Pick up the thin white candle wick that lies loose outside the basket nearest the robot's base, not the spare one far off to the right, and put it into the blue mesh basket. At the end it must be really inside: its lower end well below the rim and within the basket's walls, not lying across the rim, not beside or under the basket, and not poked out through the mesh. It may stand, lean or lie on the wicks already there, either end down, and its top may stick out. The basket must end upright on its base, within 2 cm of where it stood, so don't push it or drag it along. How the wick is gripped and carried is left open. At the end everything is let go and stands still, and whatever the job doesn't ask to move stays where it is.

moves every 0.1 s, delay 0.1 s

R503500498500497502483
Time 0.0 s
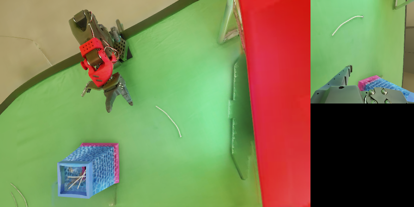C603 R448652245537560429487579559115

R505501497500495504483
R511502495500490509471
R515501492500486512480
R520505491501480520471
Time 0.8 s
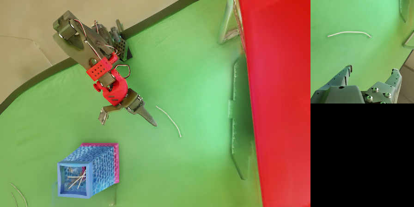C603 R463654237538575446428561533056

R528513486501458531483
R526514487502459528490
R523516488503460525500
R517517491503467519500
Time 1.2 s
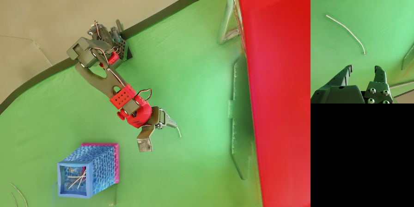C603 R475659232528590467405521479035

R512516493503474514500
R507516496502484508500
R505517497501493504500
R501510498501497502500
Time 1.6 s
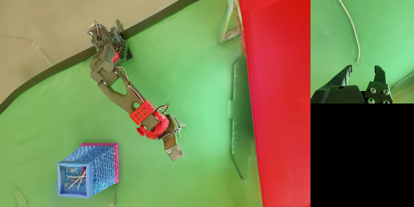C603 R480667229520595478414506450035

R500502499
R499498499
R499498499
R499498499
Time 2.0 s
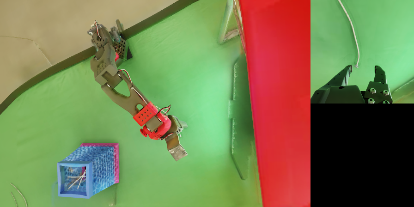C603 R480669229519596479415505448035

R499498499
R499498499
hold
hold
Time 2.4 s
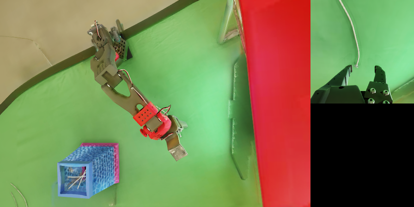C603 R480669229519596479415505448035

R500502500
R499505500499500499500
R498505500
R497507501
R498508500
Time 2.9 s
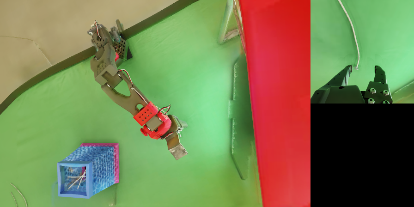C603 R480670229519596478415505447035

R498508500501501501500
R498508500
R498509500
R497509499
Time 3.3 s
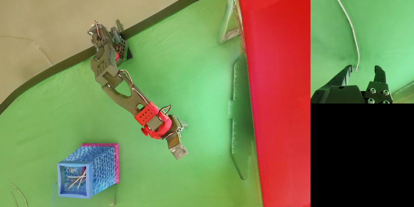C603 R480672229520595477415505447035

R497510499
R496510500501502500500
R497509500
R496509500
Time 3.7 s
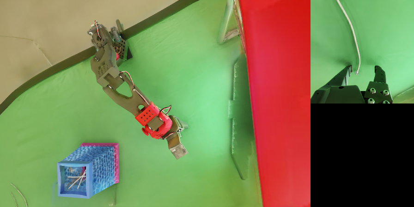C603 R480674228521595476415505447035

R496511500
R496512501
R495514503503502502500
R500500500500500500500
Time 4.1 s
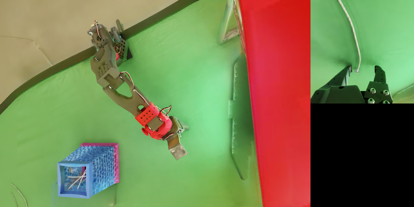C603 R481674227523594473415506448035

R500500500
R498504501
R498504502
R499505500501501501500
R501504497
R501504496
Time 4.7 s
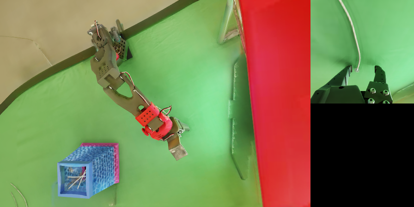C603 R482674226524593472415506448035

R499504499
R497505501
R497504501
R497504502
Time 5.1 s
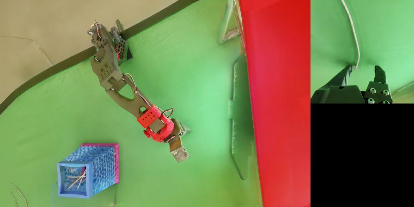C603 R482674225524593472415506447035

R497504502
R497505501
R498503501
R498504502
R499502501
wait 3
R499501500501501500489
R499501500501501500489
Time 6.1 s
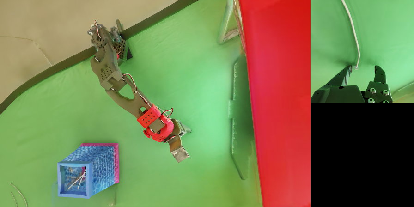C603 R482674225524593472415506448032

R500501500500500500493
hold
hold
hold
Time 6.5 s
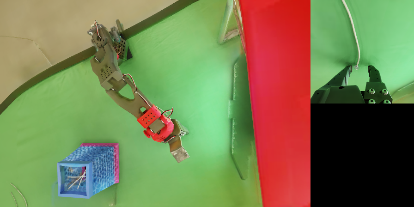C603 R482674225524593472415506448025

hold
R500500500500500500475
R500500500500500500475
R500500500500500500486
R500500500500500500494
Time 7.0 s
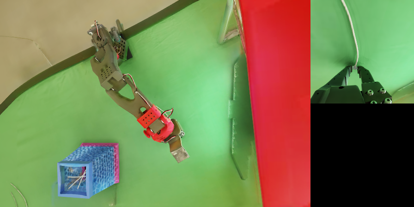C603 R482674225524593472415506448008

R500500500500500500494
R500500500500500500494
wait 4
R499488500499500499494
R499476500498500499494
R497458499493501494494
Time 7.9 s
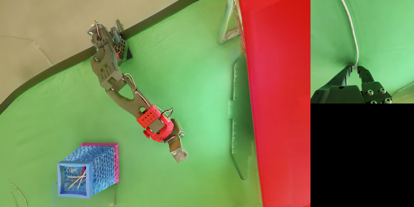C603 R481674226522594474415506448008

R496443496486501489494
R491435493481503485494
R486434491478506484494
R479436489478508485494
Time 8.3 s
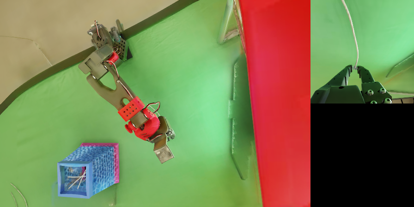C603 R476653225533584457413509452008

R475437487477509485494
R470442486477511487494
R467445485477512488494
R464447483476514489494
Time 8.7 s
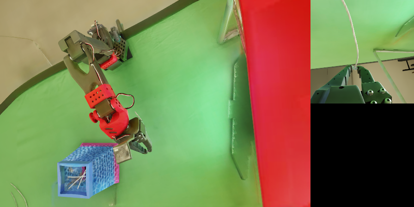C603 R464631218536563431408513463008

R462449483476515491494
R458452482477516493494
R457453481476517494494
R455454480475517495494
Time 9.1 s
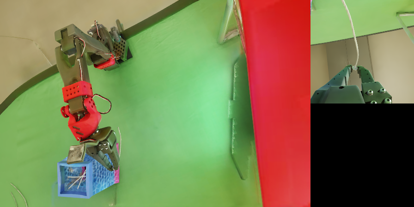C603 R448617209523538410403515482008

R454458480475517497494
R452464478476517499494
R450470476477517500494
R456480478479515501494
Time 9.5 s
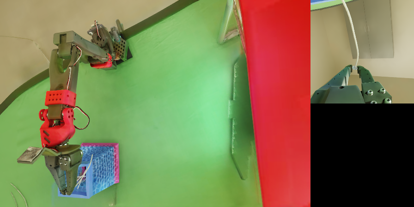C603 R428602199500505400401516501008

R461487480480513502494
R474496487486508502494
R485501493490505502494
R495496499493502502494
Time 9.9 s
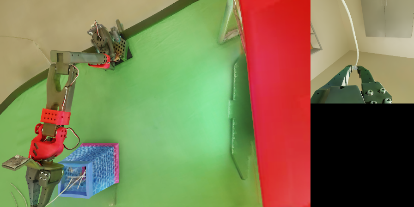C603 R417601192488487402402515510008

R499494502497500501494
R501492503
R501491503497500501494
R502492503497500501494
R501493503
R501492503
R501495501
R501497501
hold
R501498500
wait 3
R501509500
R501517499500500501494
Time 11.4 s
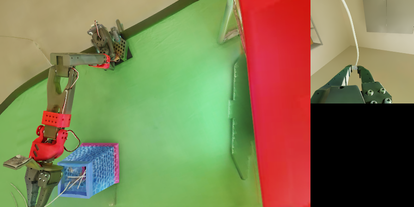C603 R416602192486483402402515511008

R500529501
R500534504502501502494
R502536508503501502494
R502534511
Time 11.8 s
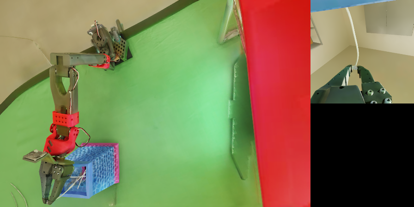C603 R416613193486483402401512512008

R504533513501500501494
R505532515501500502494
R505528513
R505523510502499501494
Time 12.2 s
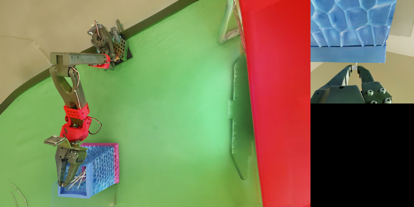C603 R418624199486481403401510512008

R504516507
R504514505
R503508502
R502506500
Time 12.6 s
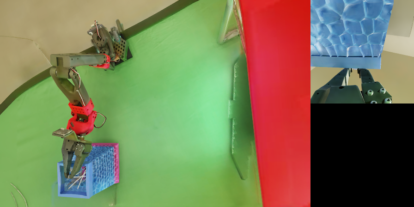C603 R418629201487480403401509512008

R502503500
R501503500
R501503500
R501502500
R501502500
R501502500
hold
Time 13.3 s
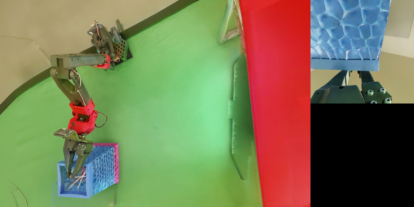C603 R419630201487482403401509511008

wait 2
R499500500500500500514
R500500500500500500511
R500500500500500500508
hold
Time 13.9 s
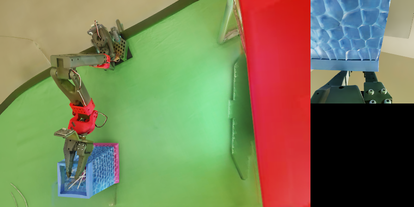C603 R419630201487482403401509511016

hold
hold
R500493501
R500485502
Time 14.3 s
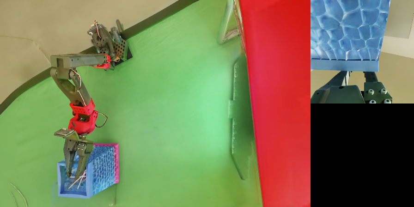C603 R419630201487482402401509511017

R502474511
R502462520
R503468524497500500500
R503477524497500500500
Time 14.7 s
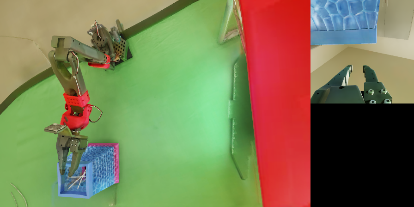C603 R419621206488484402401509511017

R502489514
R501494505
R501498501
hold
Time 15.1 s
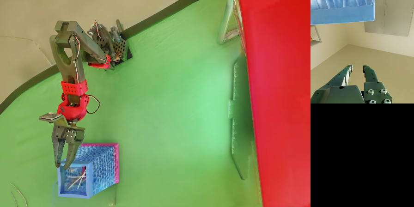C603 R420617211488482402401509511017

hold
R500498501
hold
hold
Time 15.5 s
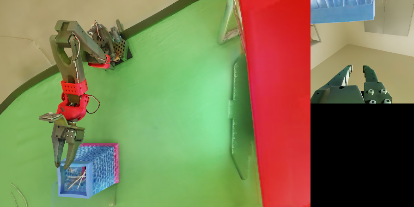C603 R420617211488482402401509511017

hold
hold
hold
hold
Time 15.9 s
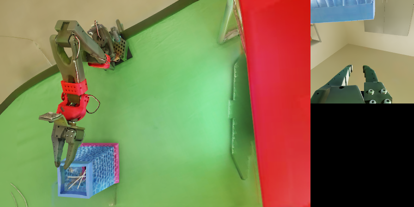C603 R420617211488482402401509511017

hold
hold
hold
hold
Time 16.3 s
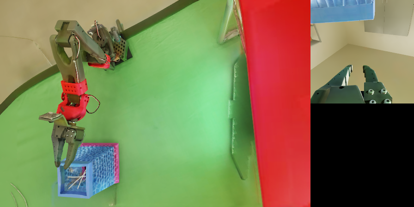C603 R420617211488482402401509511017

done
